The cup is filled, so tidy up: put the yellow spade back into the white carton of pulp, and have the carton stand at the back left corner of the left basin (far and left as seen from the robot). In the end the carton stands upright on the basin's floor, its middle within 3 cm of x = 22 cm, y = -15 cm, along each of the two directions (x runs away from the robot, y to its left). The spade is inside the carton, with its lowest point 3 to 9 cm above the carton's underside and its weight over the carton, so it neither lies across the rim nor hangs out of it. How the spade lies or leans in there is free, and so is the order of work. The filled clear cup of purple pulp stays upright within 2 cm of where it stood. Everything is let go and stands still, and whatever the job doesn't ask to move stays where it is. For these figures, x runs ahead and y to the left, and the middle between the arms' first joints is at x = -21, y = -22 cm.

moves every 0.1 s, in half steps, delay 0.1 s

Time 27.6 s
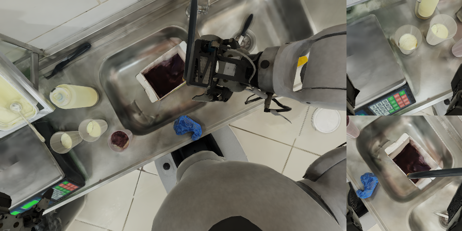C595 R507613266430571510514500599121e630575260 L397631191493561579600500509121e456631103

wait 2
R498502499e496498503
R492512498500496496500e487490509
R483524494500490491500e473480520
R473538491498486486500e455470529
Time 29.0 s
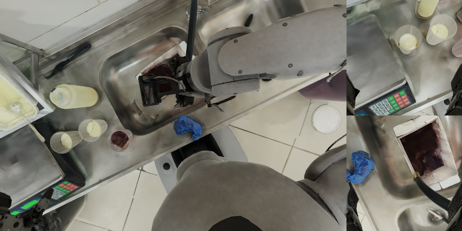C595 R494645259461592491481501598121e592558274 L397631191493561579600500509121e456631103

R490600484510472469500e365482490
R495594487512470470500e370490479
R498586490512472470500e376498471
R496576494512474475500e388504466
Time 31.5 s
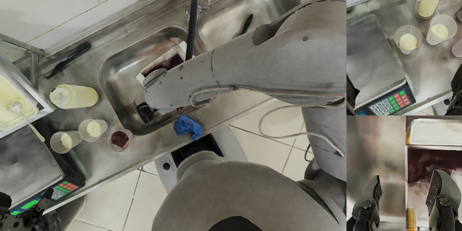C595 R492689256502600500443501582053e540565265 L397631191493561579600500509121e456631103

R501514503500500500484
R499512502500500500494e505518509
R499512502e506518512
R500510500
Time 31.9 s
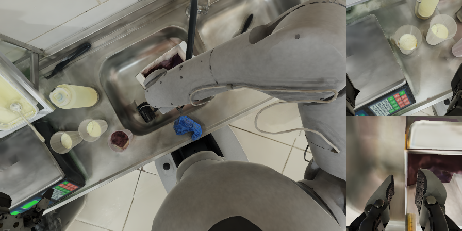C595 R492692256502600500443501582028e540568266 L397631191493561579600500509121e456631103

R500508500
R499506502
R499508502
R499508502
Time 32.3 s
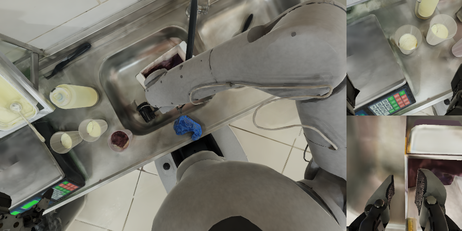C595 R492694256502600500443501582028e540570267 L397631191493561579600500509121e456631103

R499508502
R501508503
R502508501
R500508500
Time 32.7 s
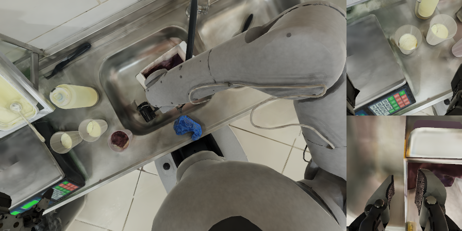C595 R492696256502600500443501582028e540571267 L397631191493561579600500509121e456631103

R499508502
R499508502
R499506502
R499502502500500500473
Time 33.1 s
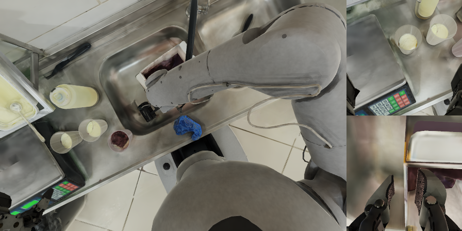C595 R492697256502600500443501582028e540572267 L397631191493561579600500509121e456631103

R499500502502500501473
R500500500502500501486
Re505506504
Re506506505
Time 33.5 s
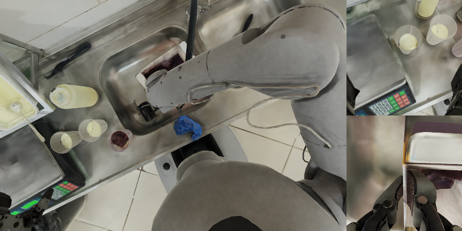C595 R492697257501600501443500582003e540572267 L397631191493561579600500509121e456631103

hold
hold
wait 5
R502494496498504504498
R503486493500510509498
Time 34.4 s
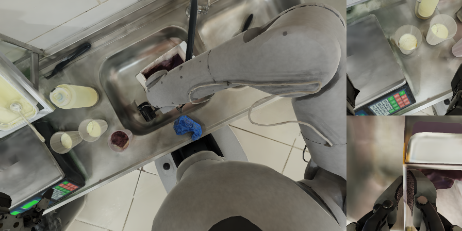C595 R492697256501600501444500583003e541573268 L397631191493561579600500509121e456631103

R491486491500510509498
R475486492501508507498
R462486495501510507498
R460486496501508507498
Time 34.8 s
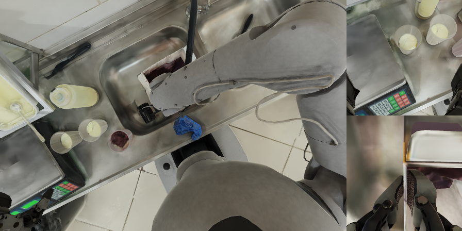C595 R491696254497600500450499586003e542572268 L397631191493561579600500509121e456631103

R464488500503506508498
R464490500504506506498
R460492501502508505498
R456492499502508505497
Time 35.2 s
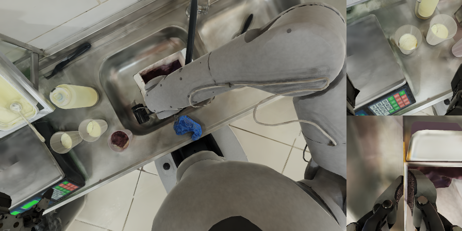C595 R487695252495600500454497589004e540573268 L397631191493561579600500509121e456631103

R456492499501506507498
R459492498500506504497
R460492501500506509498
R456492499498502513498
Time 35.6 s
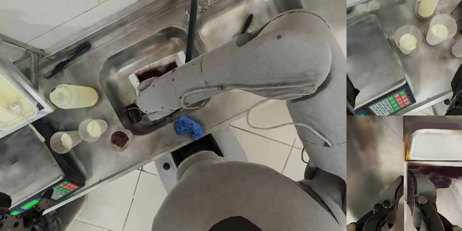C595 R480695251493600500460497591004e538575267 L397631191493561579600500509121e456631103

R456492499498500514498
R454492498498502514498
R462490501499502511498
R460490505499500511498
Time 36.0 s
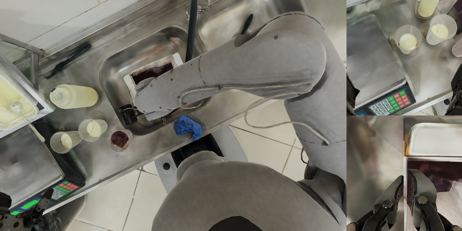C595 R476695250488599498460497592004e538577267 L397631191493561579600500509121e456631103

R457490506498500513498
R456490508498500514498
R458490509498500513498
R462492510499500511498
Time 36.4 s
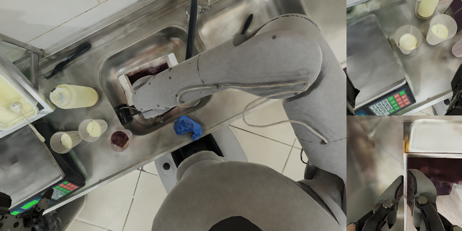C595 R470694250482598495461497592003e537578267 L397631191493561579600500509121e456631103

R469492509500500509498
R469490509500500509498e491494491
R469490509500498509498e491492491
R470488512500498509498
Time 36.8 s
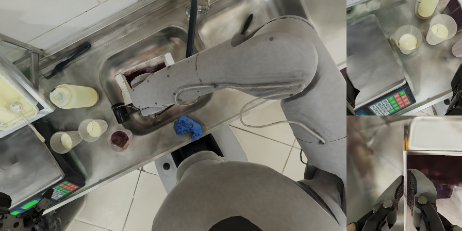C595 R467694250479598493461498592003e537579266 L397631191493561579600500509121e456631103

R472490513500500509498
R472490513501500507498
R473490514501500507498
R473490514503500508498
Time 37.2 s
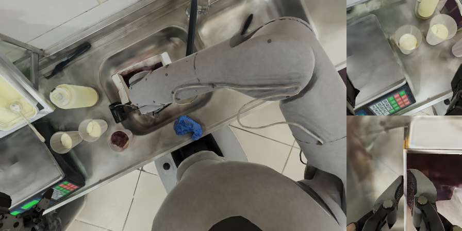C595 R464694251476597492460498592003e536579266 L397631191493561579600500509121e456631103

R475490510501500507498
R475490510501500507498
R475490510501500507498
R478490509501500507498
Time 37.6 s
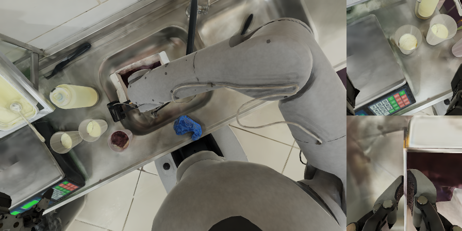C595 R462694251475596491460498592003e536580266 L397631191493561579600500509121e456631103

R482494509502500505498
R485496508502500501498e487496489
R485498508501500498498e485498486
R487500509501500498498
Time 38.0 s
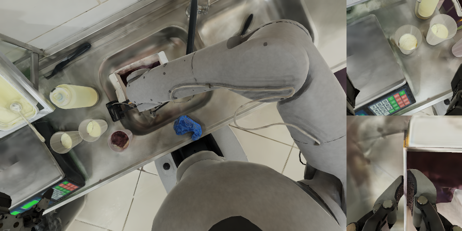C595 R462695251475596491460499592003e535580265 L397631191493561579600500509121e456631103

R489502510501502498498
R491504509502502496498
R493504510502500496498
R493504510
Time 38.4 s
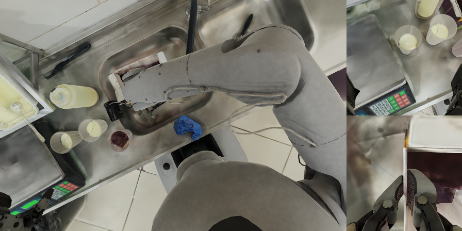C595 R461695251478597490460501592003e533581264 L397631191493561579600500509121e456631103

R495504511
R496504509
R500500500500500500498
R500500500
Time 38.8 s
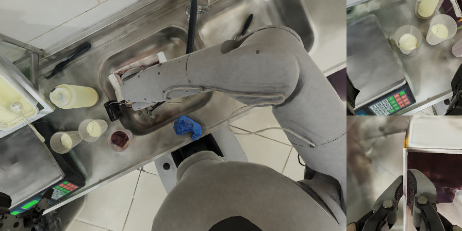C595 R461695250479597489460502592003e533581264 L397631191493561579600500509121e456631103

R496492505
R496490505
R496492505502500501528
R494494504502500501528
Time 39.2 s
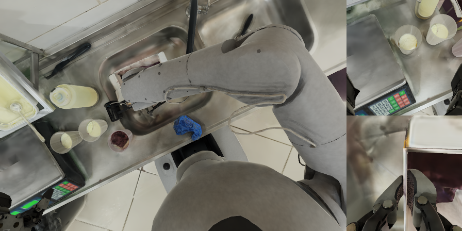C595 R462695250480597489460502591010e533581264 L397631191493561579600500509121e456631103

R495496506502500501520
R496496505
R496496505
R496498503
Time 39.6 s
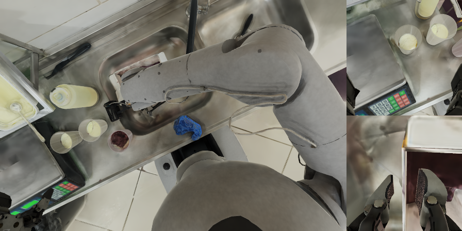C595 R461694251480597489460502592030e533580264 L397631191493561579600500509121e456631103

hold
R505456498498500504522
R512414497497498505522
R540406499494496513518
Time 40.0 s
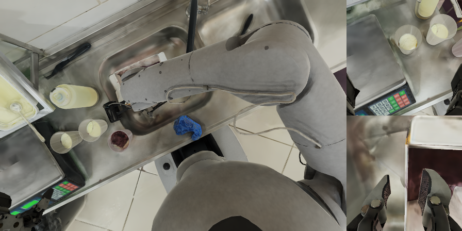C595 R462689250479597488459502591044e536577265 L397631191493561579600500509121e456631103

R568418497490494520507
R587428495487492523505
R589430494486492524500
R592434493485494522500
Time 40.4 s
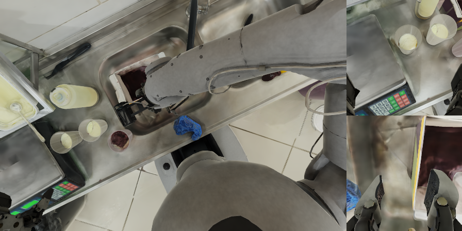C595 R477671248464591478452502588057e559562272 L397631191493561579600500509121e456631103

R590434492485494522500
R588432493486492524500
R586432493486494524500
R586432493484494523500
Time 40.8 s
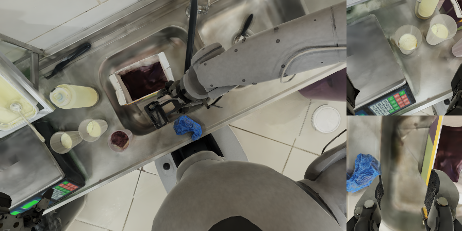C595 R492659246453582468446502584057e583557274 L397631191493561579600500509121e456631103

R586432493483494525500
R583430493485496526505
R582430491485496526505
R579428492485496526500
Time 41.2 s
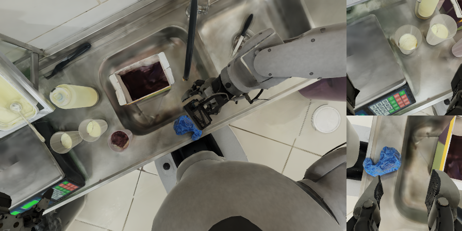C595 R511646243443570456440502580060e613561266 L397631191493561579600500509121e456631103

R577428493484496528500
R540454499491500518500
R503480504497504510500
R499496497
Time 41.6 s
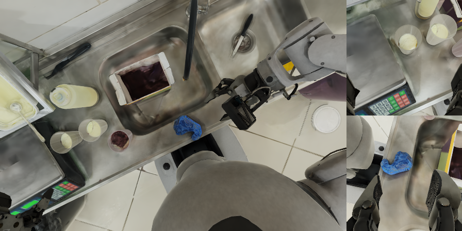C595 R523635242436558449438500578062e636574254 L397631191493561579600500509121e456631103

hold
hold
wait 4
R499502506e500500500
R499508524501506503500e500500500
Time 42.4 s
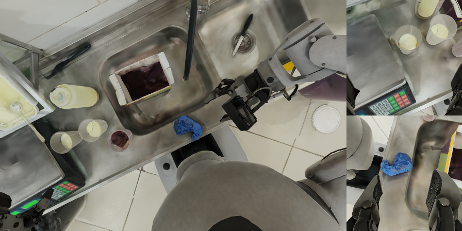C595 R523635242436557449438500578062e636575253 L397631191493561579600500509121e456631103

R501518549501512503500e501498498
R506528574501518503500e501498498
R515538594503522504500e501498498
R529550605505524503500e501498498
